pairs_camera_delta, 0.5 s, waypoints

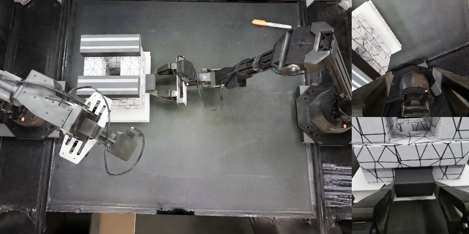R -73 -108 939, -98 5 17, -1 -97 23, 55. L -201 32 698, -12 14 98, -44 88 -18, 61. Camera 941, -1 -23 -97

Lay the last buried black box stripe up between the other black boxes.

R: position x=+179 y=-9 z=-12 rotation rx=+6.6 ry=+0.3 rz=+0.9 grip=-11 | L: position x=+0 y=+0 z=+0 grip=+1
